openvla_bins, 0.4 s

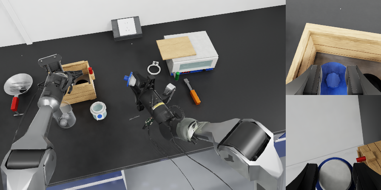R -27 -50 781, -54 -70 48, -22 66 72, 39. L -319 -67 872, -29 -15 95, 91 -34 22, 26. Camera 778, 0 -57 -82

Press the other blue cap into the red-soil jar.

128 128 128 128 128 128 61 162 119 87 124 183 114 105
